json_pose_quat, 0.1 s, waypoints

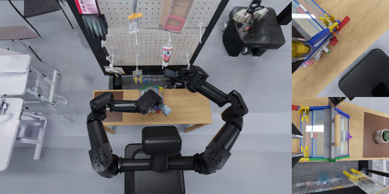R 496 -112 312, -1 50 -87, 100 3 0, 25. L 362 -9 258, 0 0 -100, -73 69 0, 26. Camera 63 48 1354, 32 -1 -95, -3 -100 0
{"right": {"position": [0.496, -0.112, 0.312], "rotation": [0.186, -0.673, -0.693, -0.181], "gripper": 0.025}, "left": {"position": [0.362, -0.009, 0.258], "rotation": [0.002, -0.395, 0.919, 0.000], "gripper": 0.026}}

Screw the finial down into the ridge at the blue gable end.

{"right": {"rotation": [0.188, -0.676, -0.690, -0.181], "gripper": 0.026}, "left": {"position": [0.362, -0.010, 0.260], "rotation": [0.002, -0.474, 0.881, 0.000], "gripper": 0.000}}
